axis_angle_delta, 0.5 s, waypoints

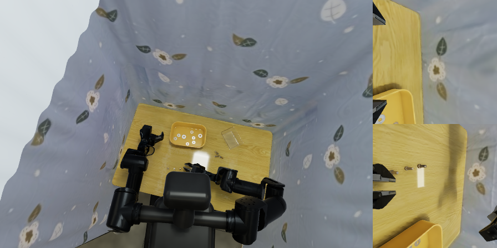R 260 -1 53, 32 77 -55, 94 -29 15, 15. L 458 219 161, 80 -15 -58, -18 -98 1, 107. Camera 64 6 1420, 34 1 -94, 8 -100 2

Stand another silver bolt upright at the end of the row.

right position: 3.3 -1.5 1.0; rotation: -0.46 -0.67 0.58 40.8; gripper: 1.5
